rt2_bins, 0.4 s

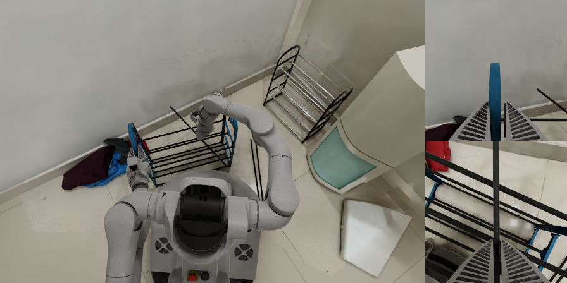R 514 68 346, 10 12 -99, 72 -69 0, 8. L 331 360 539, 88 34 -34, 37 -93 0, 22. Camera -154 -24 1618, 46 2 -89, 8 -100 2

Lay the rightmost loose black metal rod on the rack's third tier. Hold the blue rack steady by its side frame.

0 128 127 130 126 128 128 170 128 128 128 128 128 128 255
